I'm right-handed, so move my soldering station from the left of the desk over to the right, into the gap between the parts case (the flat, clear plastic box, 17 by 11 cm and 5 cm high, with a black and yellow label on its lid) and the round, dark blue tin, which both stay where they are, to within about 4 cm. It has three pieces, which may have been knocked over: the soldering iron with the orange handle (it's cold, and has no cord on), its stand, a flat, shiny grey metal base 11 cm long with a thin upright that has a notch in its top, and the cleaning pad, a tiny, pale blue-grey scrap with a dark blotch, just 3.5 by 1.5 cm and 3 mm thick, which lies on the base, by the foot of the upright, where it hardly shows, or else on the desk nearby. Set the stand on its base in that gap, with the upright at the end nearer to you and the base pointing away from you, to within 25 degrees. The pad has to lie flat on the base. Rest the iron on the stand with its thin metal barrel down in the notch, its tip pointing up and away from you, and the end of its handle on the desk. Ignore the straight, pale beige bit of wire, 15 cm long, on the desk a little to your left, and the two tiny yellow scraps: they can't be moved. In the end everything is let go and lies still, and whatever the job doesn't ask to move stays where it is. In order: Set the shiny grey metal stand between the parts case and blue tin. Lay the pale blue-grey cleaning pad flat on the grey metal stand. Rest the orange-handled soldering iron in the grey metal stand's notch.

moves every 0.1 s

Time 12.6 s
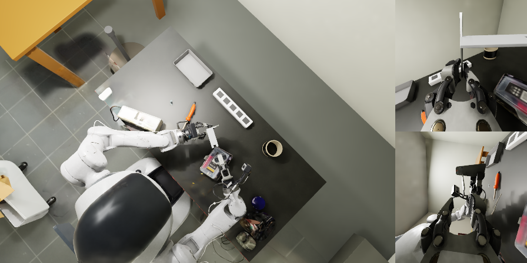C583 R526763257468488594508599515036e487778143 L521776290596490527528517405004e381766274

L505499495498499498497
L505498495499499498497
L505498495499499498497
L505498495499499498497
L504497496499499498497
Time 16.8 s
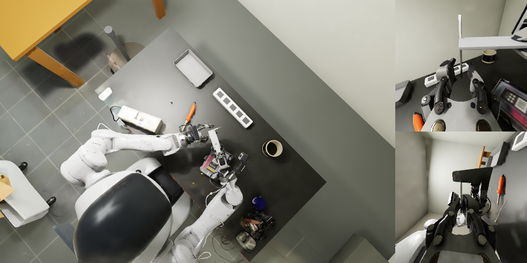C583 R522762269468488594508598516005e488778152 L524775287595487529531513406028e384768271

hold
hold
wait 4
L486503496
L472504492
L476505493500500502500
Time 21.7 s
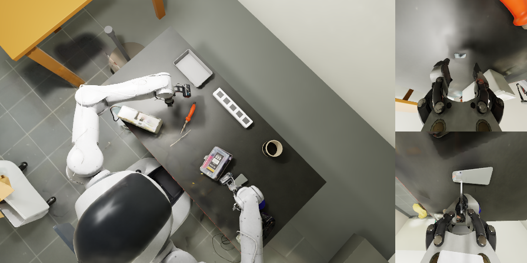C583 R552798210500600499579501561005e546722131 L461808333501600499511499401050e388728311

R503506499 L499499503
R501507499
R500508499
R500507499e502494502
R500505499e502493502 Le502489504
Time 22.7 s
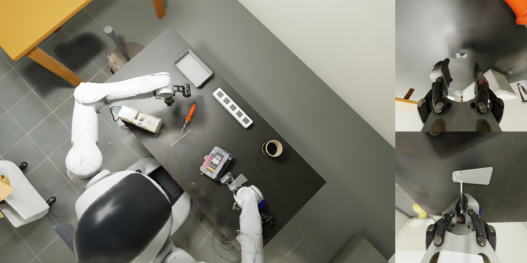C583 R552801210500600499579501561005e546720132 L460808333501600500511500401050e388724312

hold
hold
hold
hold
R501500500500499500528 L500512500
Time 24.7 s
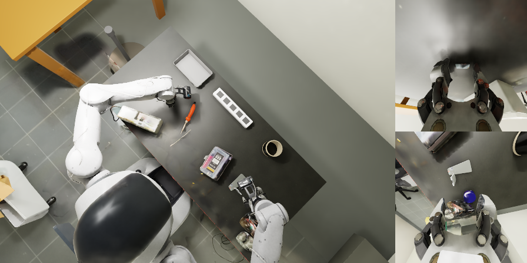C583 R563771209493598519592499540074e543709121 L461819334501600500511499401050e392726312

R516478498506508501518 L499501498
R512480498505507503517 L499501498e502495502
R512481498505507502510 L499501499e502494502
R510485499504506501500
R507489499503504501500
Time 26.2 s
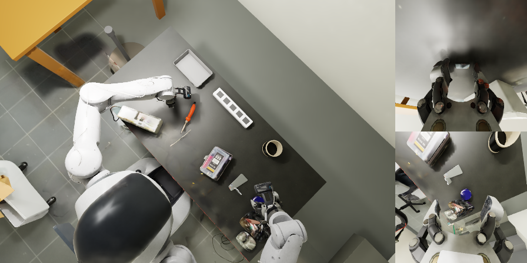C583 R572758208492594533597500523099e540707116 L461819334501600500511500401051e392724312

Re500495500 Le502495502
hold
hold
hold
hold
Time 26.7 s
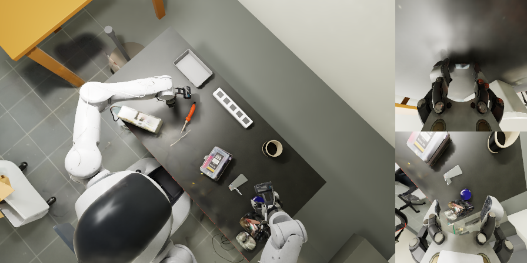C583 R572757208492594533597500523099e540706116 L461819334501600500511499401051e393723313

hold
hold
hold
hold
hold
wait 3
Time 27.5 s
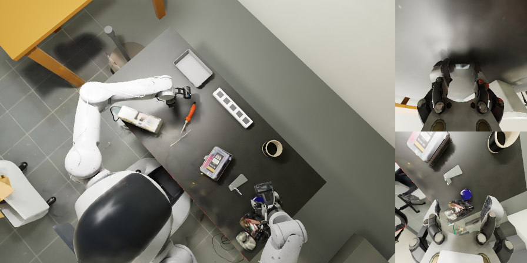C583 R572757208492594533597500523099e540706116 L461819334501600500511499401051e393723313

L499501499500500500469
L499501499500500500469
L499501498500501501480
L499501497499501501490
L499501497499500500490
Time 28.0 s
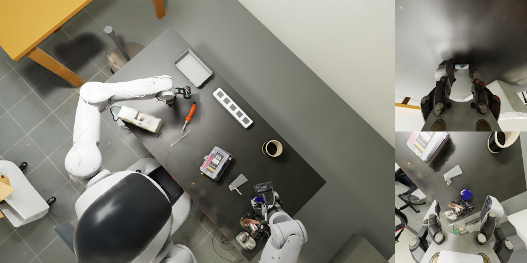C583 R572757208492594533597500523099e540706116 L461819334501600500510500401030e393723313

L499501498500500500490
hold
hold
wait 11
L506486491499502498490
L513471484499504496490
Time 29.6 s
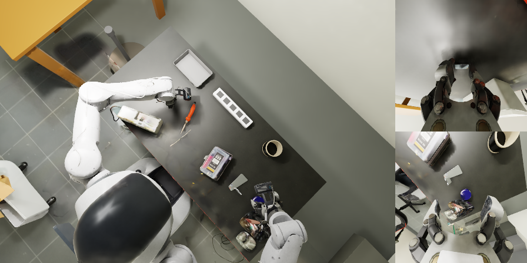C583 R572757208492594533597500523099e540706116 L462817331502600499508498400030e392722313

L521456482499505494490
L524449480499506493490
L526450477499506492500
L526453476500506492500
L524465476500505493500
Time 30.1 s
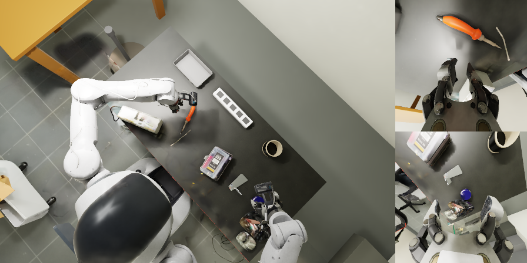C583 R572757208492594533597500523099e540706116 L473795318513599495498495400020e389716314

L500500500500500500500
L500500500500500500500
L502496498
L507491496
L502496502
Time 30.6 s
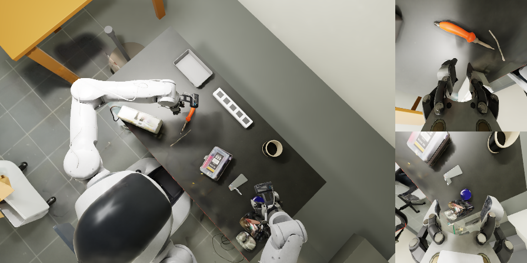C583 R572757208492594533597500523099e540706116 L474794317514599494497495400020e389716314

L501497502
L493504511502501502512
L485512521503502504512
L481517525502501505524
L483516521502501505518
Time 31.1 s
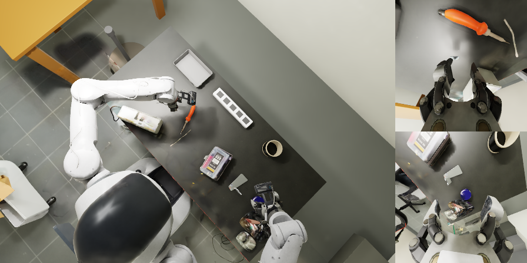C583 R572757208492594533597500523099e540706116 L469799324508600497494497400042e389716314

L487513517502501504510
L490510512501501503500
L493507509
L496508506501500501500e503495501
L497508505501500502500e504495502
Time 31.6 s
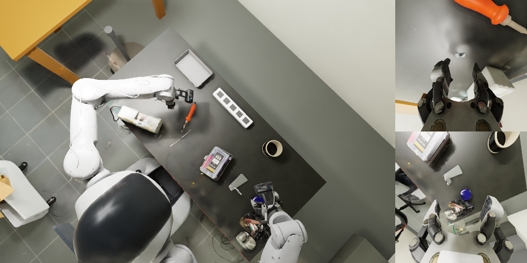C583 R572757208492594533597500523099e540706116 L464804328504600498493499400048e390716314

L497506505
L499504504
L499505503501500501500
L499505502
L499505502501501501500
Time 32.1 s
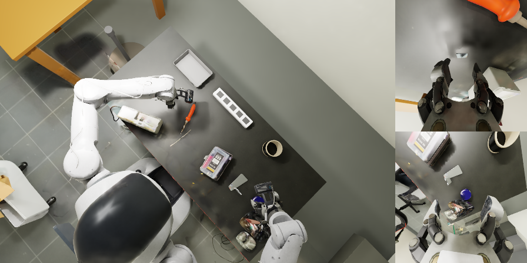C583 R572757208492594533597500523099e540706116 L463807330502600499492500400048e391716314

L498505503
L499503501
Le502495501
Le502495501
L501498502
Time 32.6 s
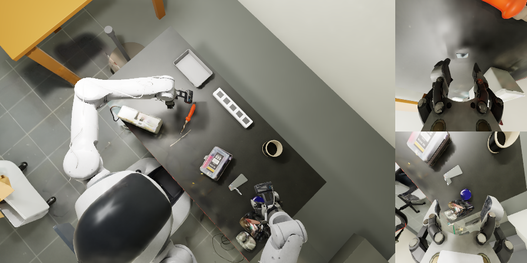C583 R572757208492594533597500523099e540706116 L463808330501600500492500400048e392716314

L502498502
L502498501
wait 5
L500509499500497500500
L500517499500495500500
L498519498499495501500
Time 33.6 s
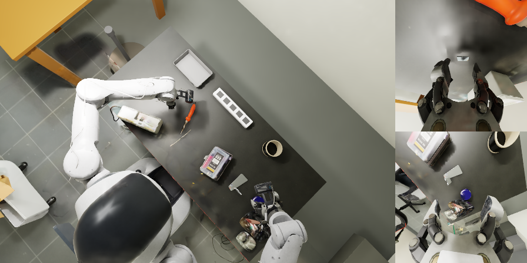C583 R572757208492594533597500523099e540706116 L464811330502600500496500400048e393717314

L498512499499497501500
L499510499
L499510500500498500500
L498509500
L498507500
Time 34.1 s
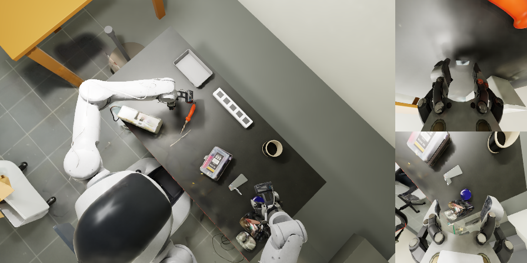C583 R572757208492594533597500523099e540706116 L463816330501600500500500400048e394719314

L499507500
L499507500
L499507499
L499507499
L498506500
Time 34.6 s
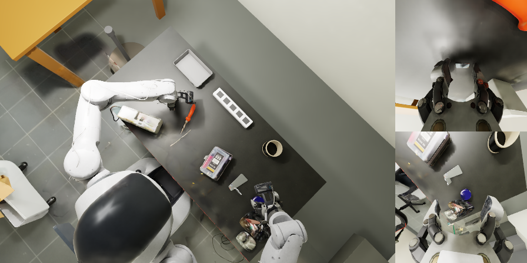C583 R572757208492594533597500523099e540706116 L464818330501600500500500400048e395720314

L498504500
L499502500
hold
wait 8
L500499500500500500471
L500499500500500500471
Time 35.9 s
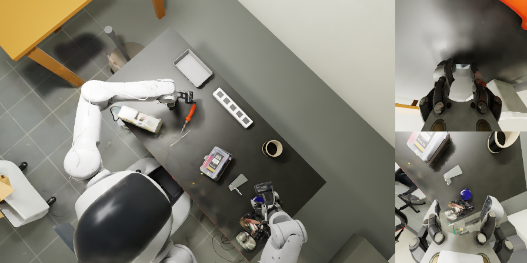C583 R572757208492594533597500523099e540706116 L463819330501600500500500400034e395720314

L500500500500500500482
L500500500500500500490
L500500500500500500490
L500500500500500500490
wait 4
L500488499
L501476499
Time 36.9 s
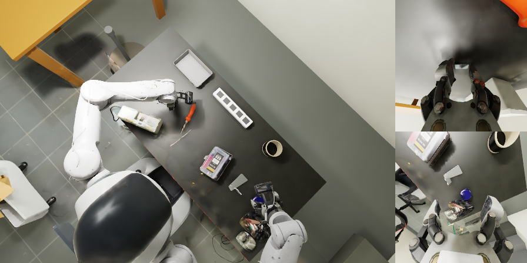C583 R572757208492594533597500523099e540706116 L463817329500600499499499400030e394719314

L511467492500501498490
L519464483499503496490
L526462474499505494490
L529460471499505493490
L528468472499505494490
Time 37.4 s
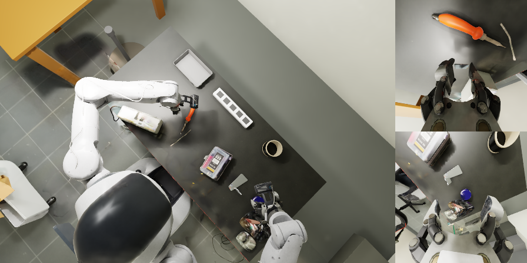C583 R572757208492594533597500523099e540706116 L473799318508600497493498400030e394714315

L524476476499504495490
L522480475499504495490
L514487485500503497490
L515491484500503497490
L520492478499503496490
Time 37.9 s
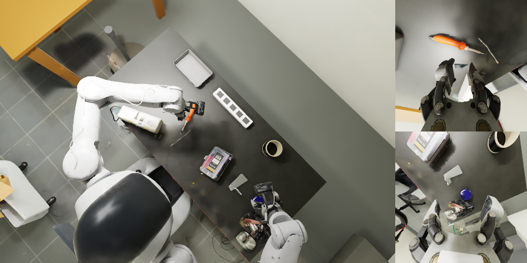C583 R572757208492594533597500523099e540706116 L482792308514599495488497401030e397713315

L525489471499504495490
L515493483500502497490e510494501
L516496483499502497490e512495500
L519498478499503497490
L524498471499504496490
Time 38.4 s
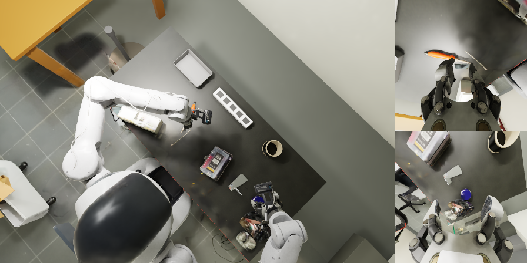C583 R572757208492594533597500523099e540706116 L492790296520598492483496402030e404713315

L516498480500503497490
L516499480500503497490
L521499476499502496490
L524499470498503496490
L516499481499503497490
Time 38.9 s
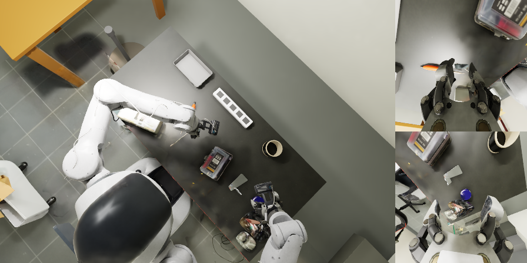C583 R572757208492594533597500523099e540706116 L501790284525596490478495403030e412715313

L517499481500503497490
L521499476499502496490
L524499469499504496490
L516500481499502497490
L516499481499502497490
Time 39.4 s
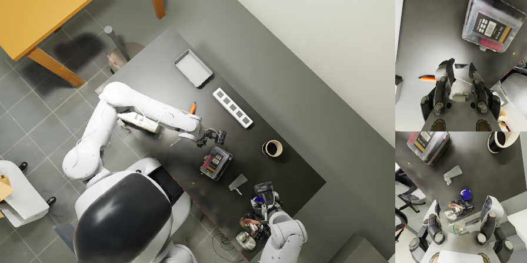C583 R572757208492594533597500523099e540706116 L510789273530595487473496404030e420717310

L520499477499502497490
L525499470499504496490
L517499480499502497490
L516499481499502497490e513511491
L521499476499503496490e517512488
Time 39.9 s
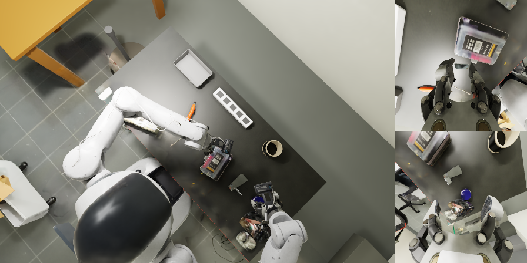C583 R572757208492594533597500523099e540706116 L520789262535592485468496405030e428720306

L523500469499504496490
L516499480499502497490
L516499481499502497490
L521500477499502497490
L523499470499503496490
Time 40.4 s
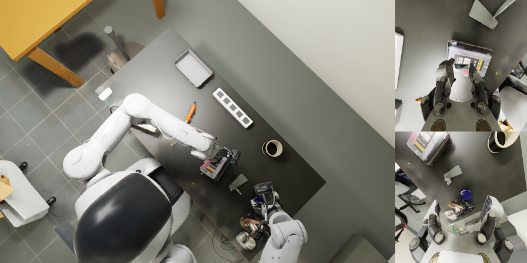C583 R572757208492594533597500523099e540706116 L530789249540590481463497407030e437723300

L516500480499502497490
L515501481499502498490e512509486
L520501477499503497490
L523499469499503496490
L516499480499502497490
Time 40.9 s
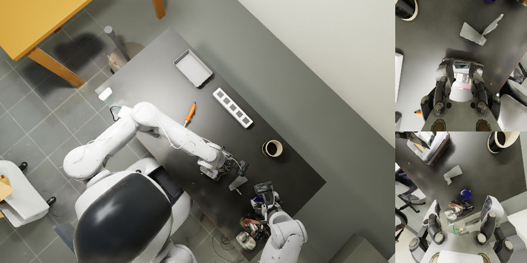C583 R572757208492594533597500523099e540706116 L540789237544587478458498409030e445726292

L516506482499502497490
L521513481499503496490
L519514477499504496490
L517520484499503497490
L515525489499502497490
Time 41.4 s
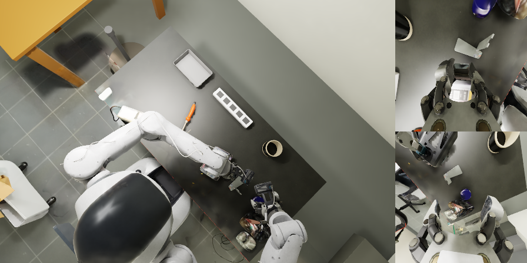C583 R572757208492594533597500523099e540706116 L549795228548583473453499412030e451730283

L512525493499502498490e504516483
L509520493500502498490
L507511495
L505509496499501499490
L505510498
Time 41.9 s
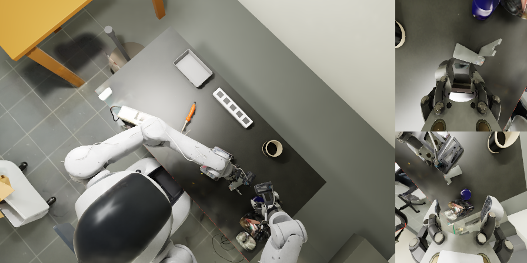C583 R572757208492594533597500523099e540706116 L553803225550582471450500413030e452734277

L504511498
L503508497500501499490
L503506498
L503506499
L503506498
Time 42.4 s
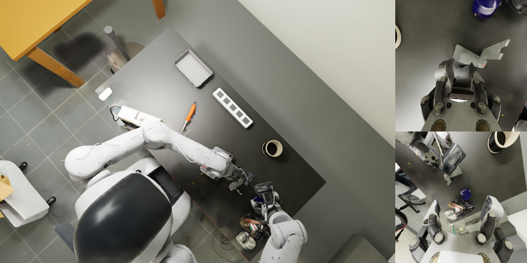C583 R572757208492594533597500523099e540706116 L555807225550581471450500414030e453735275

L502506498500500499490
L502505499
L501503500
hold
hold
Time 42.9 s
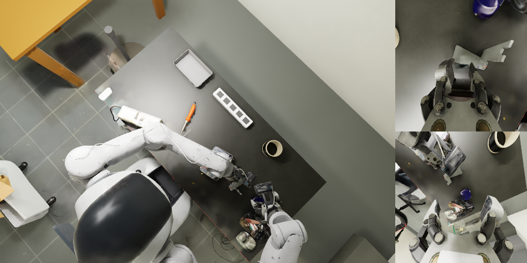C583 R572757208492594533597500523099e540706116 L556808224551581471450500414030e454736273

hold
L504505497
L507510495
L504508496
L504507498500501500490
L505507497
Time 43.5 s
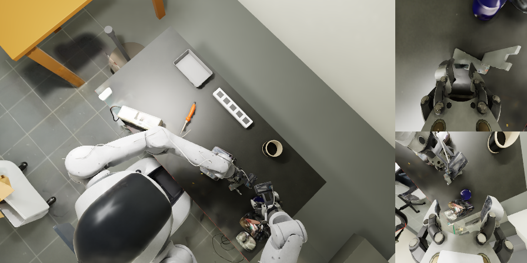C583 R572757208492594533597500523099e540706116 L558812223551581470449500414030e455736269

L505507497
L503505498
L502504499
L502504499
L503505498
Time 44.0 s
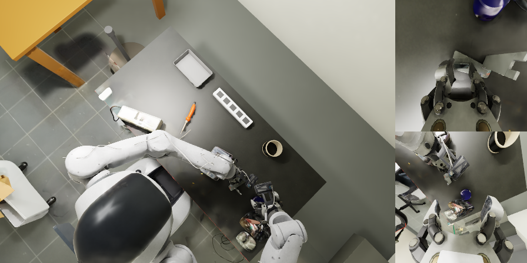C583 R572757208492594533597500523099e540706116 L560814221551581470449500414030e457737265

L503505498
L503505498
L502503499
hold
L500500500500500500515
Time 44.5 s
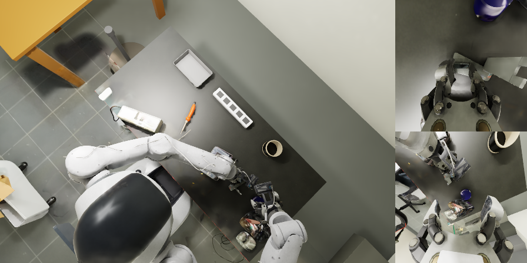C583 R572757208492594533597500523099e540706116 L561816221551581470449500414031e458737262

L500500500500500500515
L500500500500500500511
hold
hold
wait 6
L491485505
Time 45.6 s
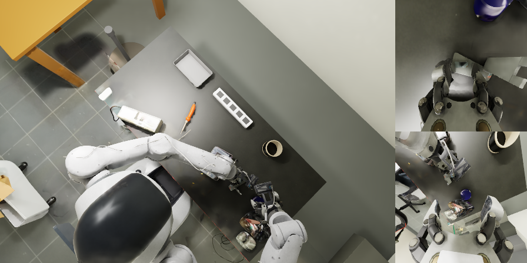C583 R572757208492594533597500523099e540706116 L560815221551581470449500414044e457736264

L482471510
L477459519502506500500
L475454524505512501500
L476451529507514501500
L477451530507515501500
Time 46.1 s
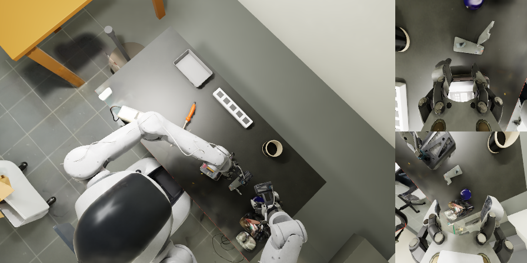C583 R572757208492594533597500523099e540706116 L547795231543584468435504425044e450729285

L476458533507516501500e485479530
L476463536508516501500e483481527
L479475535507513501500
L482483532505511501500
L482489531505510501500
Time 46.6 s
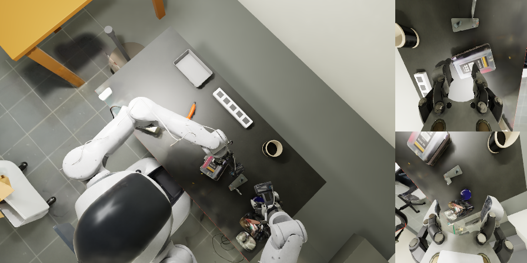C583 R572757208492594533597500523099e540706116 L535782247532589467417509445044e443720297

L482493533505510501500
L482497533505510501500
L482498534505509501500
L489498523504505501500
L489498523504505501506
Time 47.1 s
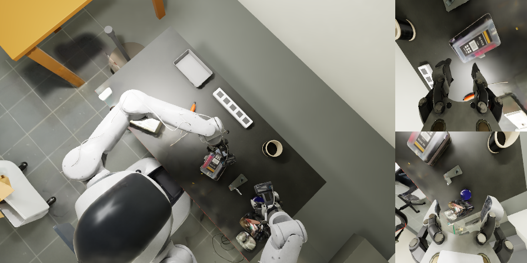C583 R572757208492594533597500523099e540706116 L526781261524592470409511461045e436715303

L484499528504509501506
L482499535505509501500
L488499523503506501500
L488498522503506501500
L484498528504509501500
